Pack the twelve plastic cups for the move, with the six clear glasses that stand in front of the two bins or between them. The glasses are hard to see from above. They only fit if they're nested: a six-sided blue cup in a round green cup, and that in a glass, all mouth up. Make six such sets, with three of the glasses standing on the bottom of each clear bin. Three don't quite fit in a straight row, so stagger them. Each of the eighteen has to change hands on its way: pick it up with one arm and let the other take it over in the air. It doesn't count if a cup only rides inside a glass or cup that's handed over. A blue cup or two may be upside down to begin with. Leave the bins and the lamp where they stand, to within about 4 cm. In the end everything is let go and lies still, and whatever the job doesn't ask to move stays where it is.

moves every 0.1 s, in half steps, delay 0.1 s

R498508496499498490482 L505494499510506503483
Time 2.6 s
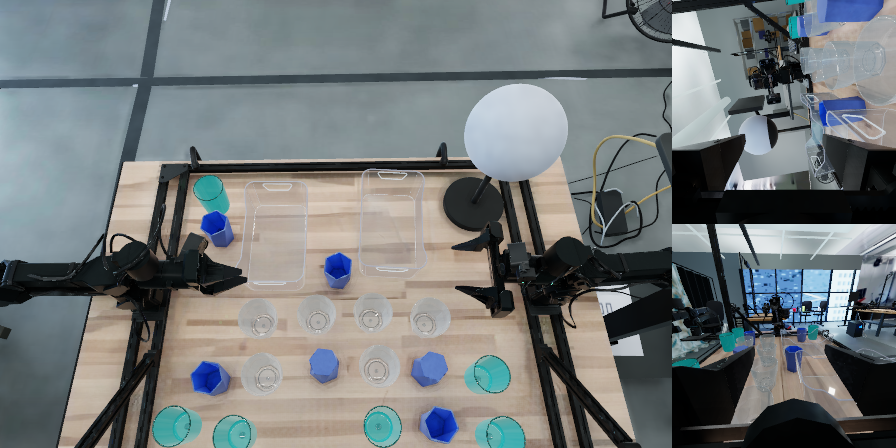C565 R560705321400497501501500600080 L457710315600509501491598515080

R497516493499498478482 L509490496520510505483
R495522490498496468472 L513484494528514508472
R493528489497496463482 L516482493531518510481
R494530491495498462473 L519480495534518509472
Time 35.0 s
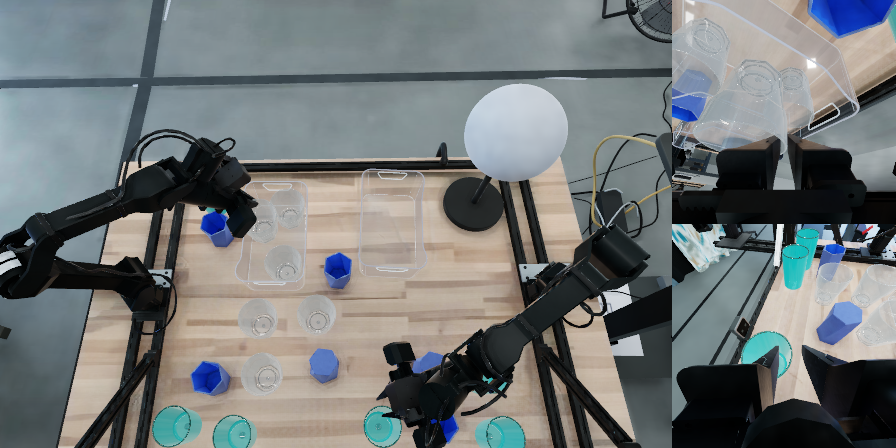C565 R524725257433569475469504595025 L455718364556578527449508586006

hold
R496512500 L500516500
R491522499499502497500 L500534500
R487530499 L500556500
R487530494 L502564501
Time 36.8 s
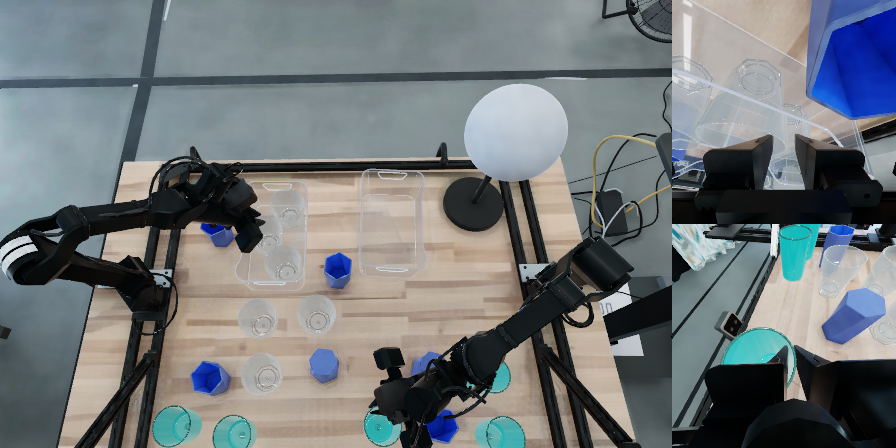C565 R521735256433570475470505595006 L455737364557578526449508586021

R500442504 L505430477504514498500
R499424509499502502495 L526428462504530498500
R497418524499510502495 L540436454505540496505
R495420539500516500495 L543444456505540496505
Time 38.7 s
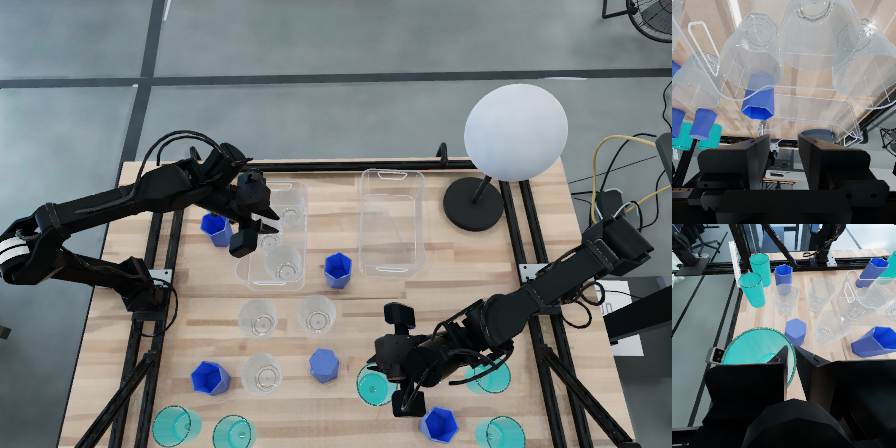C565 R517709278429570497500505600006 L472711346568573495504503600028

R492492568501526498495 L532470470504528498500
R492490570498528499495 L533468469504530498500
R494492567498526499495 L530470469504528498500
R493492566498528499495 L530470469504528498500
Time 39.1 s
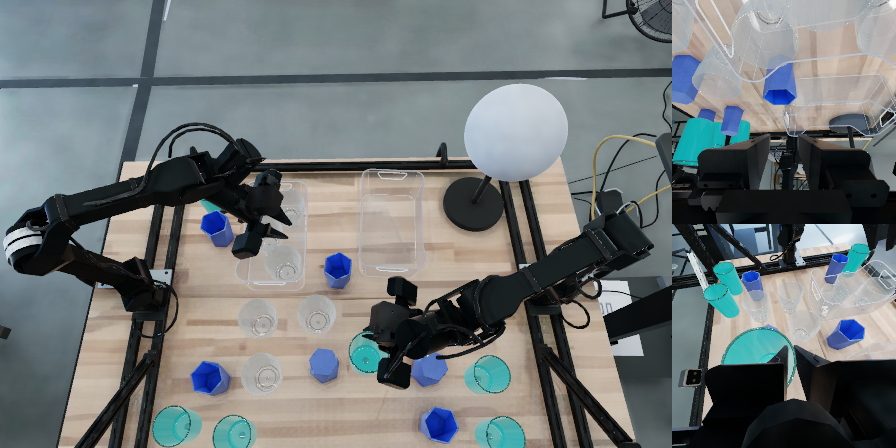C565 R516707291430571509519505598006 L479705340567572483523501597028

R491490569500528500495 L533470469502530497500
R493492566500526500495 L530470469502526497500
R493492566501526498495 L530474469504526498500
R493492569499528497495 L533474469504528498500
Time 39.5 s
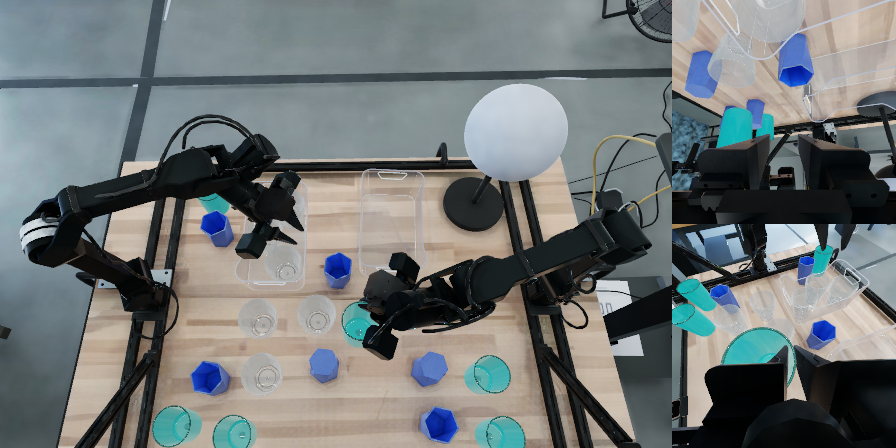C565 R514705304433571522535505593006 L486699335564572473540499592028

R494490564498526499495 L532476470504528498500
R494492564500526500495 L529478471504526498500
R492492563500526500495 L530480469504524498500
R493490566500526500495 L534484467502526497500
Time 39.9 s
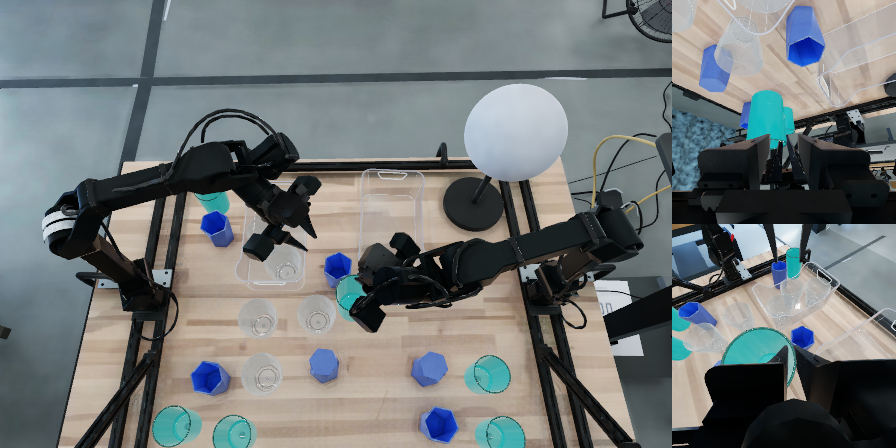C565 R513703318438571534553505585006 L493695328559571463557496582028

R493492569499528497495 L535488465502526497500
R494492560499524497495 L533500469503520499500
R496494549500520500495 L532512470503516499500
R497498528500512500495 L520512482501508498500
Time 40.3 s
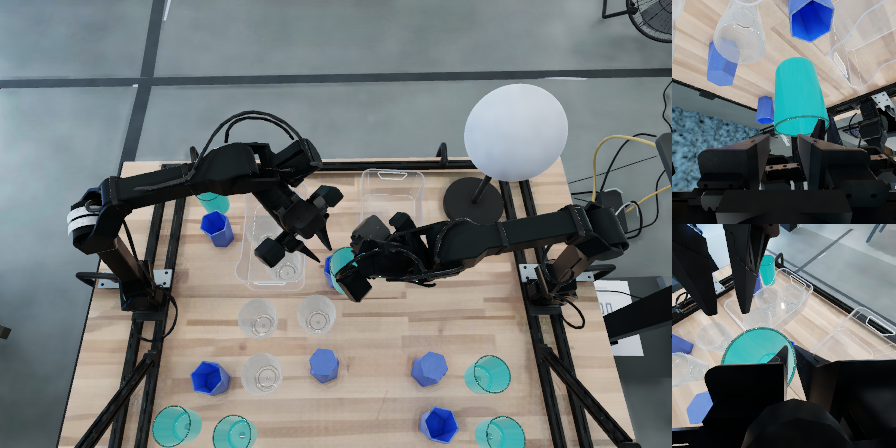C565 R511702330446572544566505575006 L500694322554571455568494573028

R499500509 L513518489
L513522489
L511518490
L510516492
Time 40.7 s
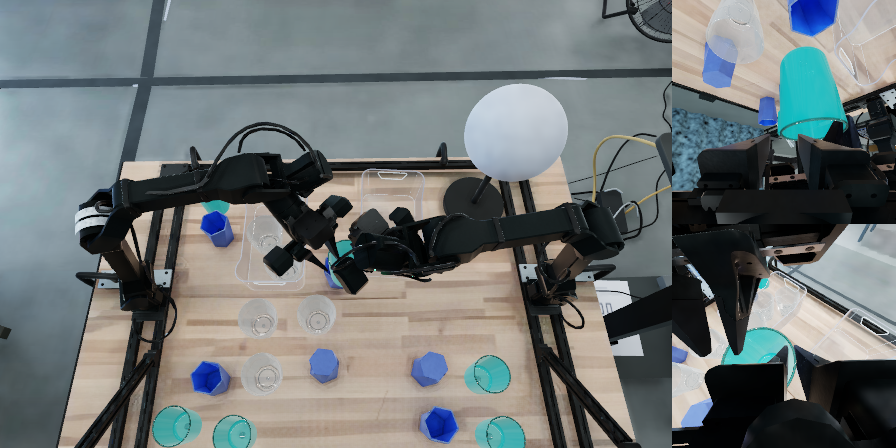C565 R511702331447572545568505573006 L503698319554571454569493572028

L509514494
L508514491
L507512492
L506510494
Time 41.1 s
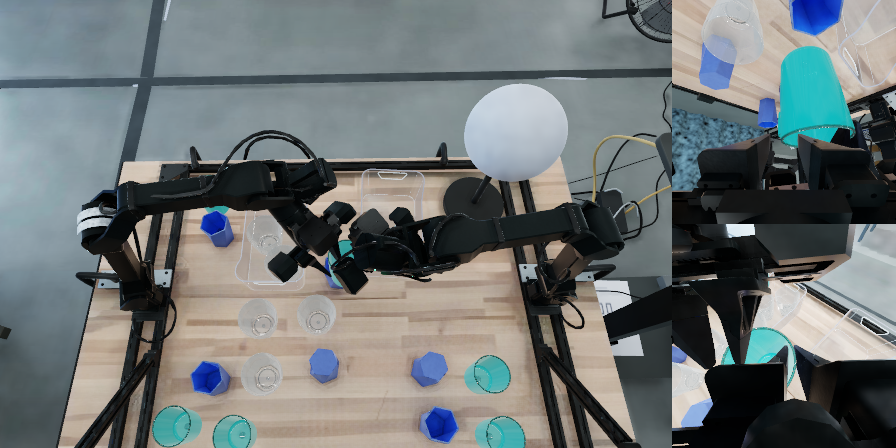C565 R511702331447572545568505573006 L504700318554571454569493572028

L505508496
L505506496500500500490
L505508496500500500490
L504506498500500500494
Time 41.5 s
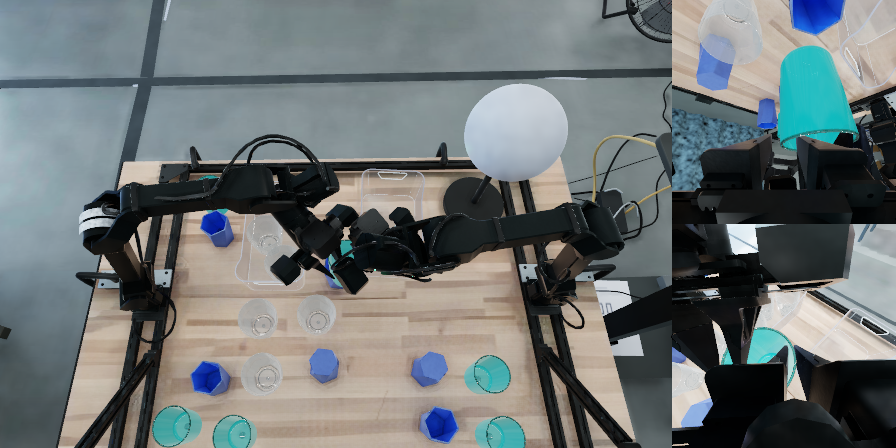C565 R511702331447572545568505573006 L505702317554570454569493572019

L503504499500500500482
L501502498499500502482
L499502497499500502492
L499502502500500500493
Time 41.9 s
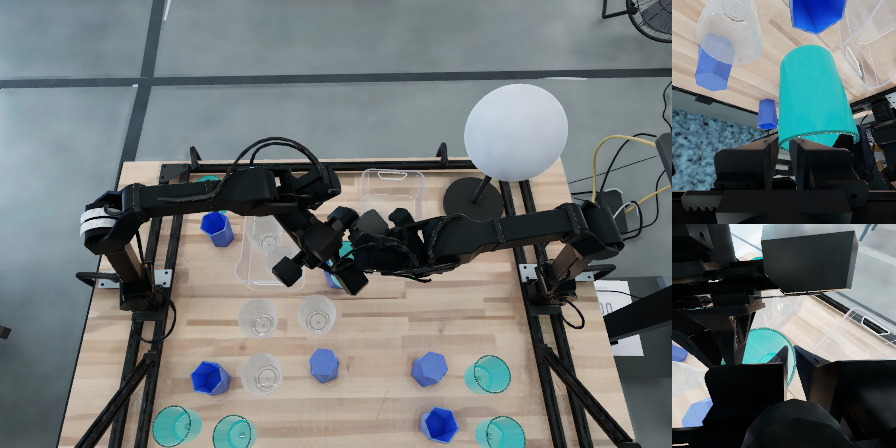C565 R511702331447572544567505574006 L506702317554571454570493572009

L499502502500500500493
hold
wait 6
R503498499500500500521
R505496496500500500521
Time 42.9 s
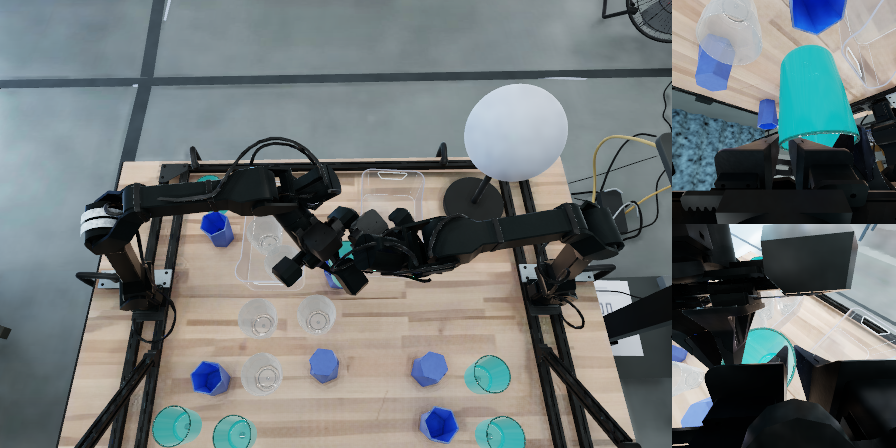C565 R511702331447572545568504573010 L506702317554570454570493572007

R518476485500500500516 L500500500499500502495
R527462474 L501500498500502500495
R541470467501486498500 L495500509501496498495
R549488462501474498500 L490502517500488500495
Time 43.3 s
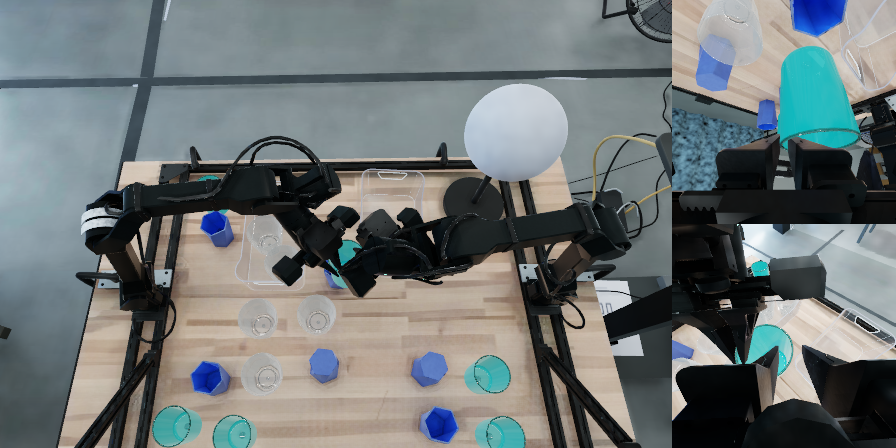C565 R516695327445571544567505574026 L505703317554571455569494572007

R554508458502464497500 L486500527500482500495
R551516458503462499500 L483498532500480500495
R550520460503460499500 L480498537500478500495
R548522459504460498500 L480500537500478500495
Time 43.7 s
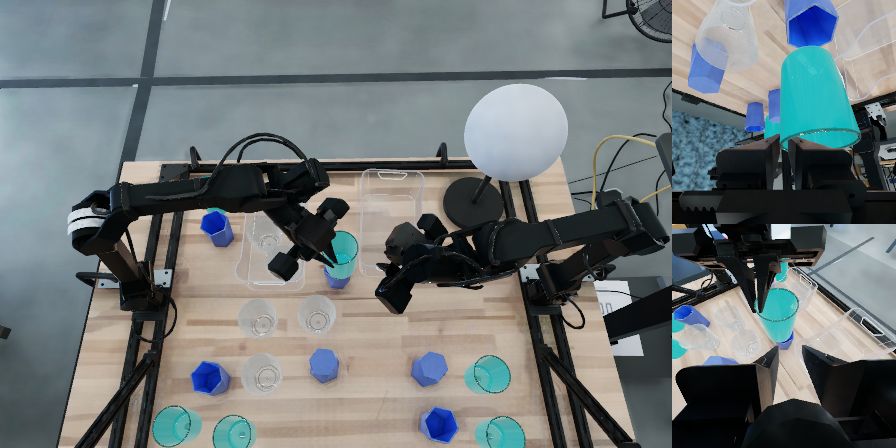C565 R527697319436571529545504589026 L502702324560571463558493581007

R549522462504462498500 L481498535500478500495
R549522462504462498500 L481498535500478500495
R549524462504460498500 L481498535500478500495
R549524462504460498500 L480500537498478499495
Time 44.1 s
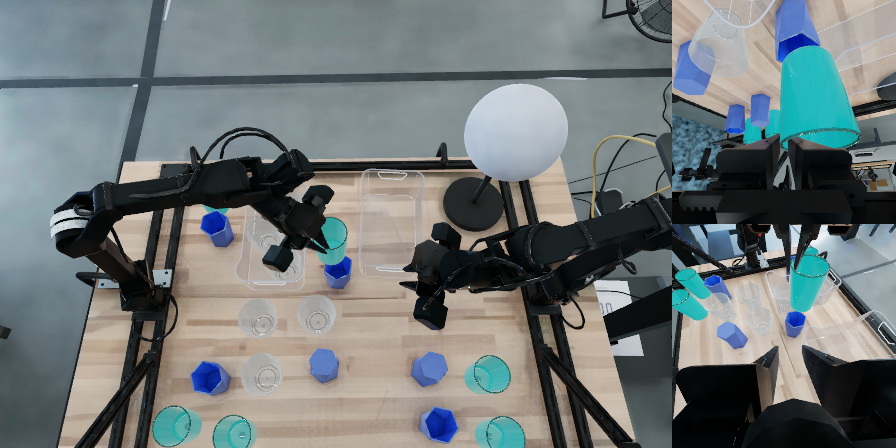C565 R537700311431571513520501598026 L498702331565571473545494589007

R549522462503460499500 L480502537498478499495
R551522463501460498500 L479500534500478500495
R551524463501460498500 L481498535500476500495
R551524463503460499500 L481500535500476500495
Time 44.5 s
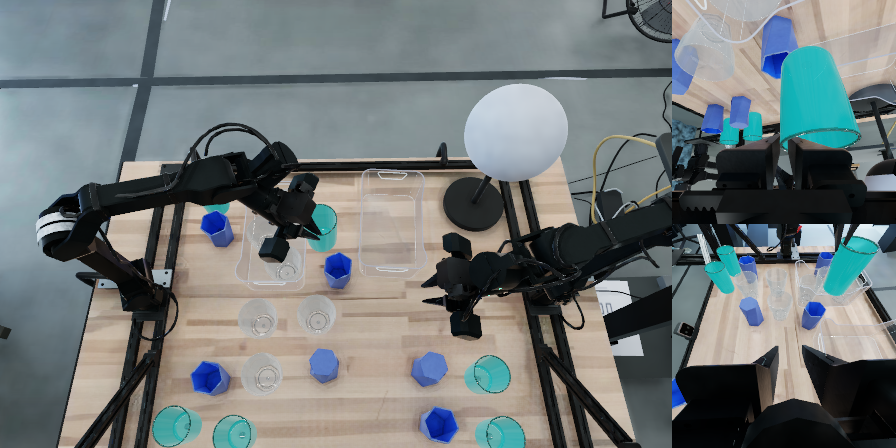C565 R547704304430571494493501600026 L493702338568571483530494595007

R552524461503460499500 L480502537500478500495
R552522461504460498500 L480498537500478500495
R552522461504460498500 L479500534500478500495
R552522461503460499500 L478498536500478500495
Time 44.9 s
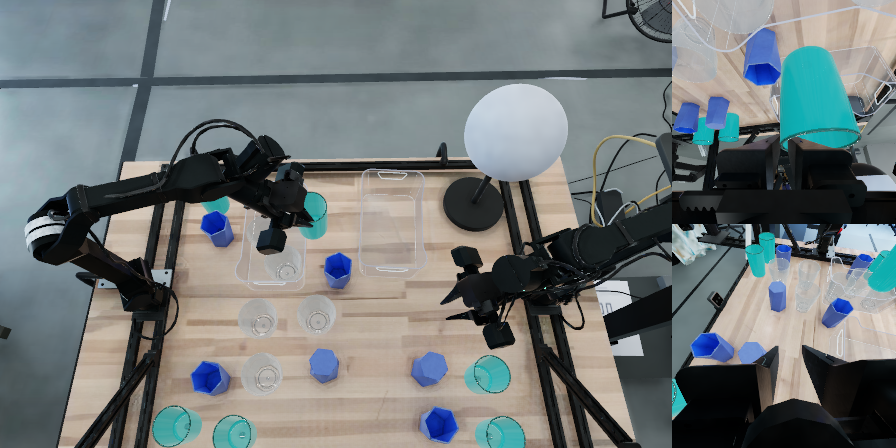C565 R557708297434572477466499594026 L489702346570571495514493599007

R552524461503462499500 L480500537498478499495
R552522461503462499500 L480500537498478499495
R553522462501460498500 L481500535500478500495
R552522464501460498500 L479500534500478500495
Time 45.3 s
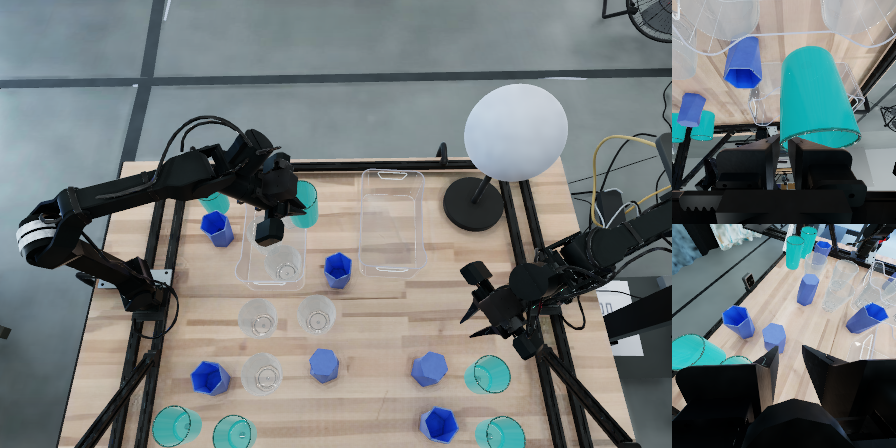C565 R568712289442572461442498582026 L485702353570571505499494600007

R552524461503460499500 L480502537500476500495
R552524461503460499500 L480504537500478500495
R553526462504460498500 L480506537500478500495
R553526462503460499500 L479508534500478500495
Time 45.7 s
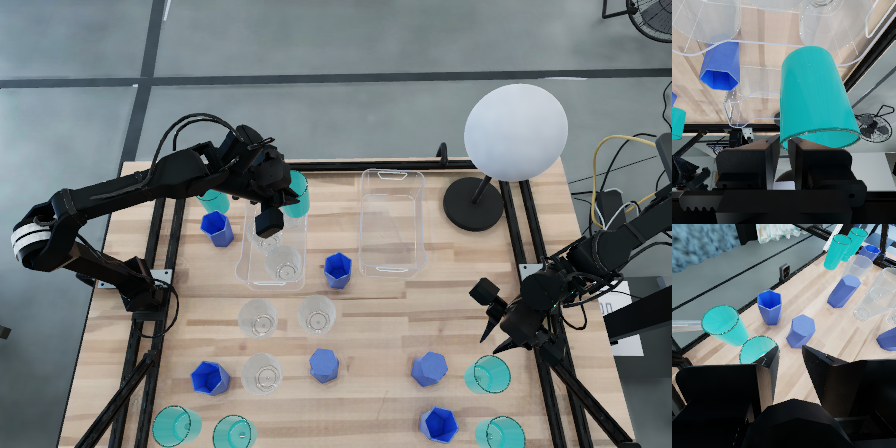C565 R578716282455573448423497563026 L480703360569571517483493598007

R548526464503464499500 L482512529500482500495
R539524470503470499500 L487514525500484500495
R531520477501476498500 L490512517500488500495
R518512485500486500500 L494506510500494500495
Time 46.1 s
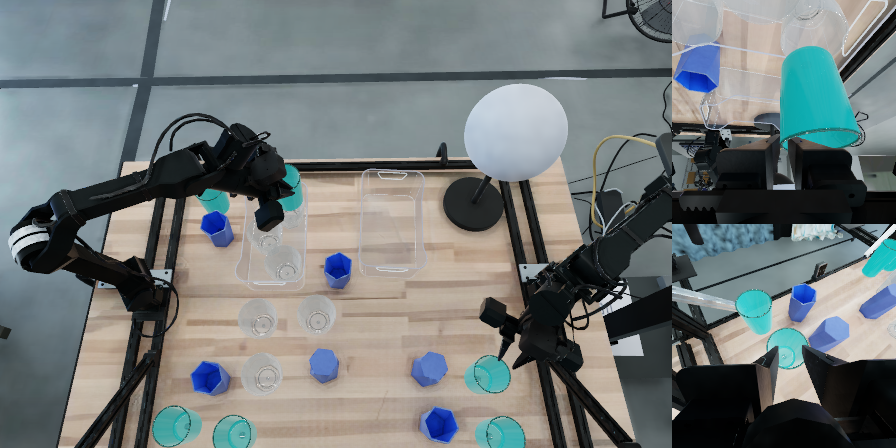C565 R586720276467574441411497545026 L477705365566571524472494596007

R512512488500490500500 L497508505500498500495
R510516487500492500500 L497510505
R512518488501492498500 L498512503500498500495
R510514492501492498500 L499510502
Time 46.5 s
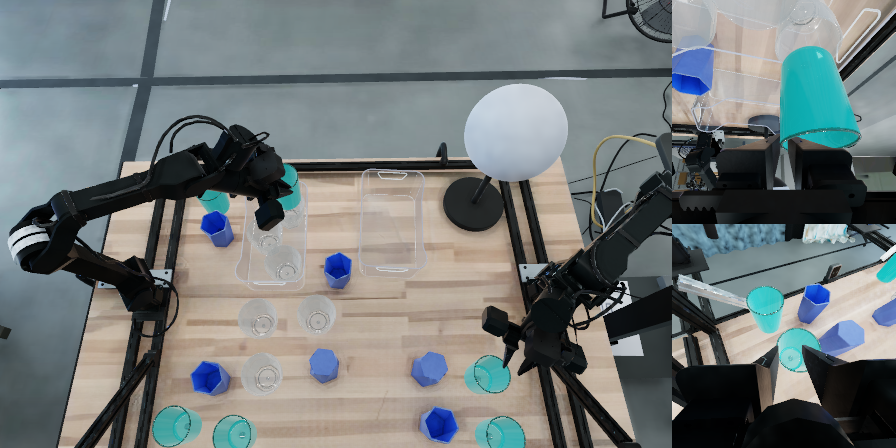C565 R588723274471573439408496539026 L477707367566571526470494595007

R507510492501494498500 L499508502
R507510492501494498500 L499506502500498500495
R504510493 L499506502
R503510495502496501500 L499506502
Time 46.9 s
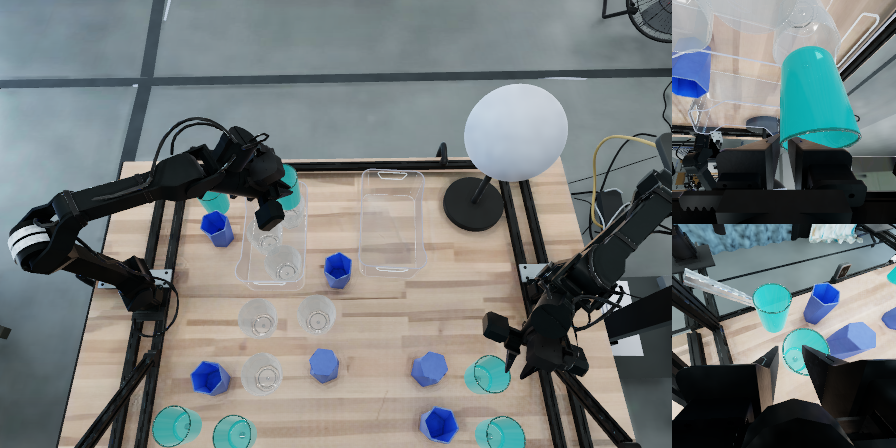C565 R589724272473574438407497537026 L476708367566571526469494595007

R506510494 L499506502
R505506496500496500500 L500506500
R503502499
hold
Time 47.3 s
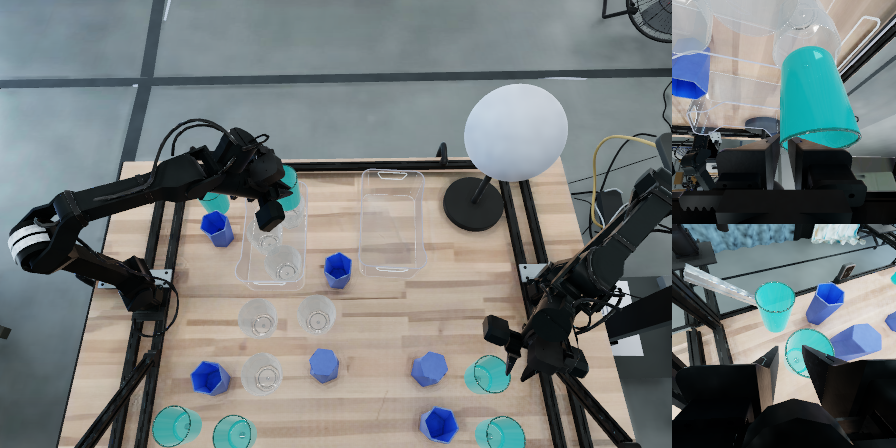C565 R590725272474574438406496535026 L476709367566571527468494595007

hold
hold
R503504499
hold
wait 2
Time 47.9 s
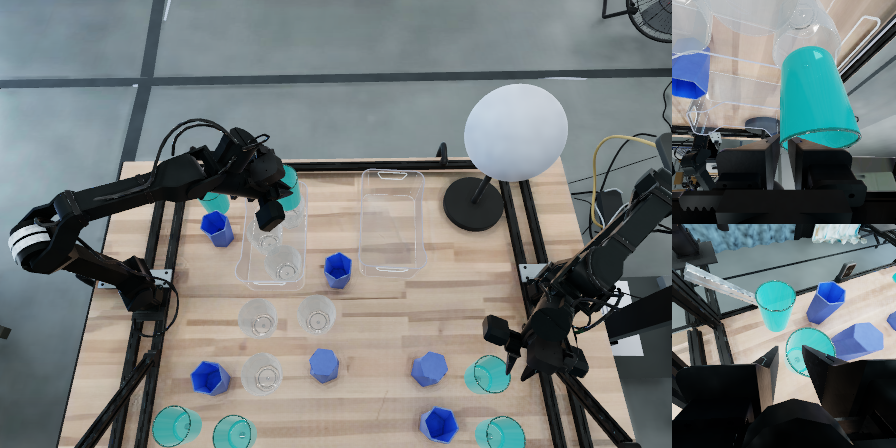C565 R590726272474574438406496535026 L476709367566571527468494595007

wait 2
R499508495 L497518501499498502495
R496518491 L497536501
R496528488 L500556500
R494534487 L500564500
R495532490 L500570500
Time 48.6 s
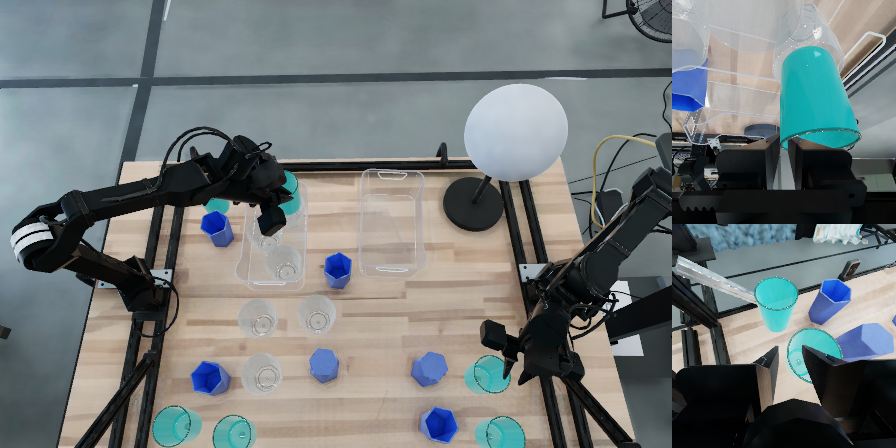C565 R589731269474574438406496534026 L476719367565571527468494595007

R494528491 L500570500
R497520493500500500491 L500552500
R499514495500500500491 L500532500
R501506498500500500477 L500514500500500500517
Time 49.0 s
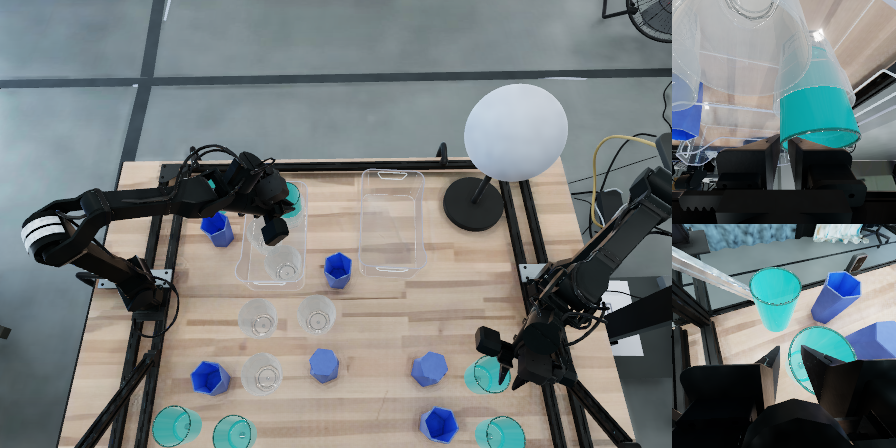C565 R589735268474574438406496534018 L476729367565571527468494594007

R500502500500502500482 L500506500500500500517
R499500502500500500493 L500500500500500500513
R500500500500500500495
R500500500501500498495
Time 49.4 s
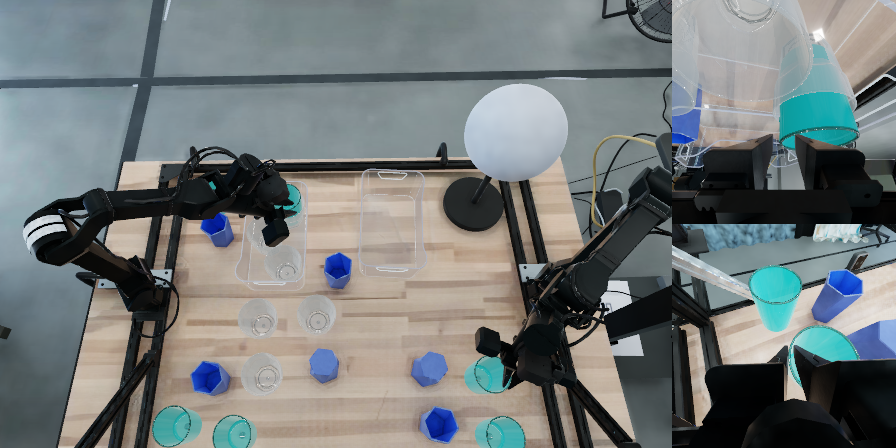C565 R589735268474574438406496534006 L476729367565571527468494594022

R500502500500500500495
hold
R500486500 L497490498
R500470500 L493482496
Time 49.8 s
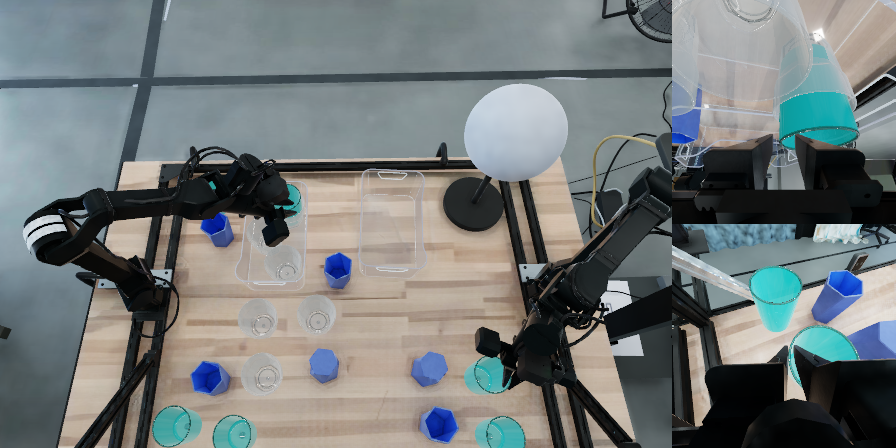C565 R589735268474574438406496534006 L476729367565571527468494594022

R497444501 L490468494
R493428503500502500495 L489460491
R481420507500506500495 L499452483500500500505
R471422513500510500495 L508452475498498499505
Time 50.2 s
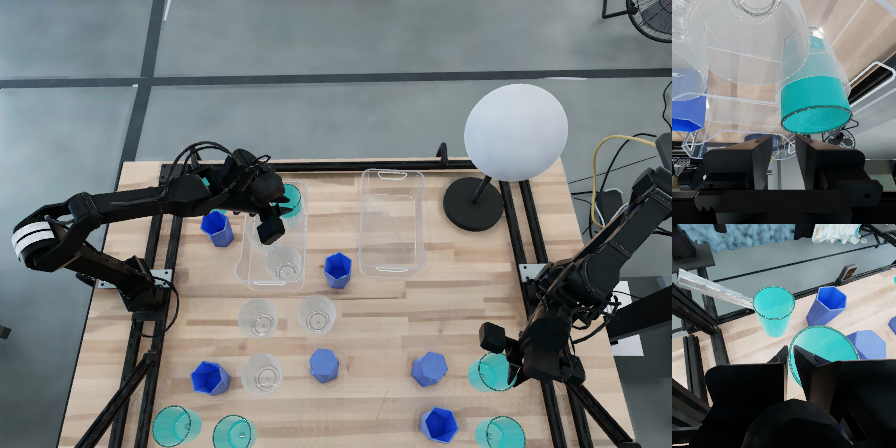C565 R587722269473574438407496536006 L474722365565571527468494595023

R458434519500514500495 L513454471498498499505
R451444522500516500495 L511458474
R468466514499508502495 L508474484
R489488503 L503492495
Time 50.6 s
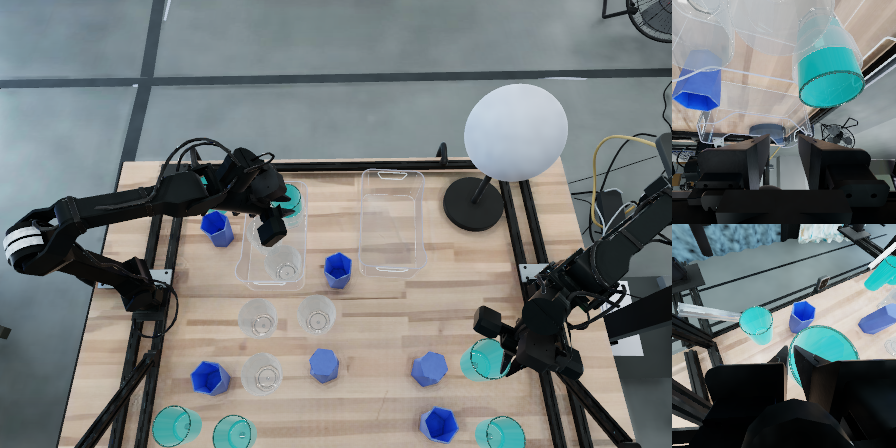C565 R579711272468574441411496545006 L477713360565571527467494594028

hold
hold
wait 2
R474494512500510500495 L514486478498496499500
R446490523500518500495 L527474456497496498500
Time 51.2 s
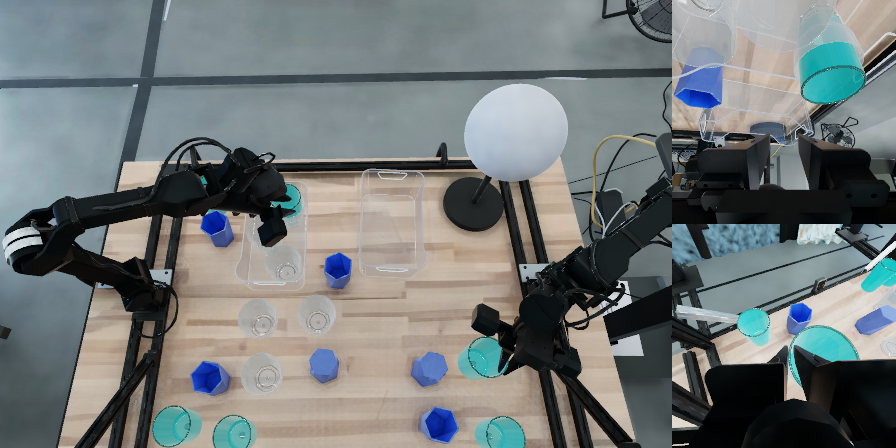C565 R578711273467574441411496545006 L478713359565571527467494594028

R449490523499516502495 L529474457497496498500
R449490523499516502495 L528472458
R442490526500518500495 L532470451498496499500
R436486529500520500495 L535468446497496498500
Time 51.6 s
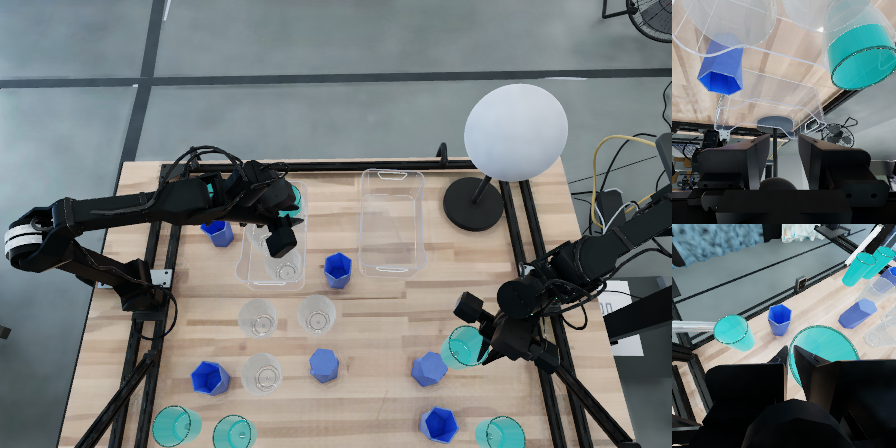C565 R566709278460574446418496557006 L484707349565571528464496593028

R436486529500520500495 L535470446496496500500
R433486529499520502495 L535468446496496500500
R436488529500520500495 L533470445497494498500
R436488529502520501495 L534468448497494498500
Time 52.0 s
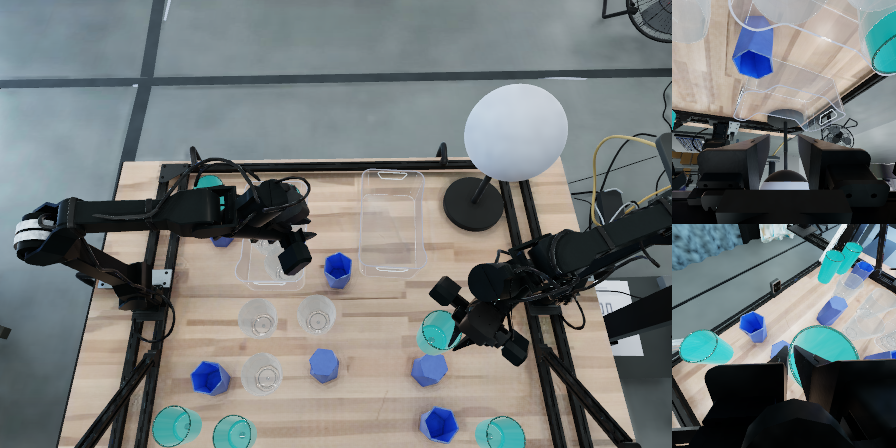C565 R553707284453574452426496567006 L491701339564571528461499592028

R434486528502520501495 L535470446497496498500
R437488530500520500495 L535470446497496498500
R437486530499520502495 L535470446
R435486530499522502495 L539472444496496500500
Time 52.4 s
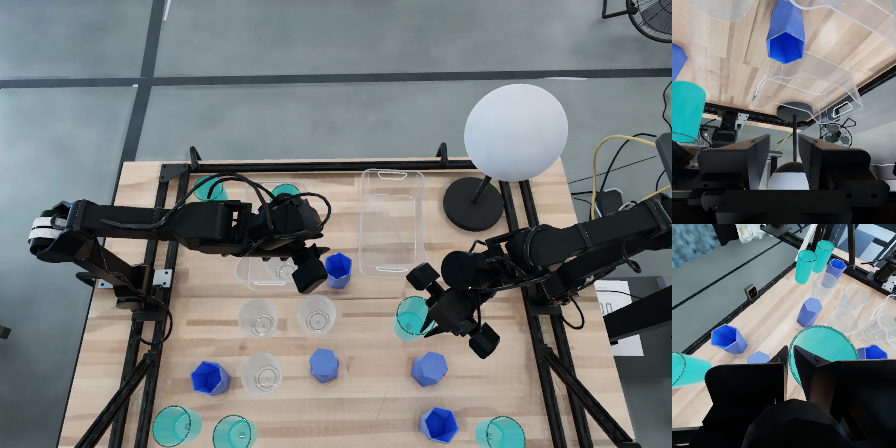C565 R540705289447574459436496577006 L498695328564571529458500591028

R436486529500520500495 L538474448496496500500
R441488527500518500495 L542478451497494498500
R445488525499518502495 L546482448
R450490524500518500495 L546488448498496499500
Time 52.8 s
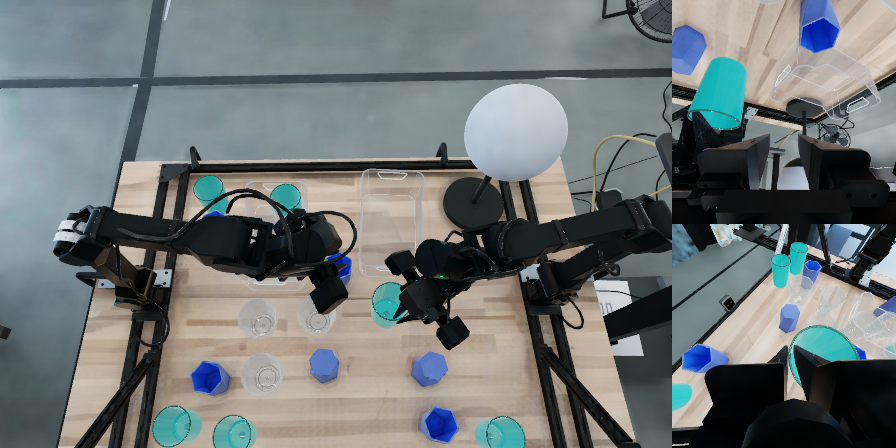C565 R528703295442574467447496585006 L507691317563571530455502589028

R469492512500510500495 L546506463497496498500
R491496504 L548526475
L541542494
L532544505
